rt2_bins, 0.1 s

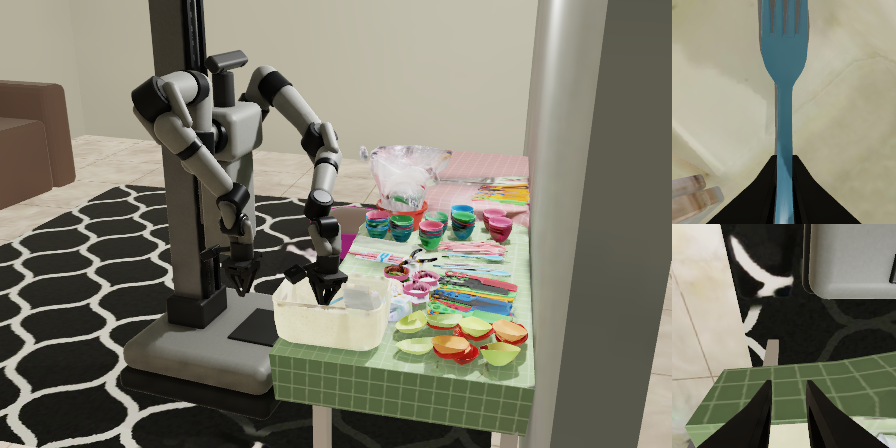R 168 -282 79, 0 -1 -100, 1 100 -1, 21. L 365 -243 57, -9 -7 -99, -78 63 2, 9. Camera 910 -1657 821, -32 88 -34, 94 34 0

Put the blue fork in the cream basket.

0 128 128 128 128 128 128 196 128 128 127 128 128 128 245
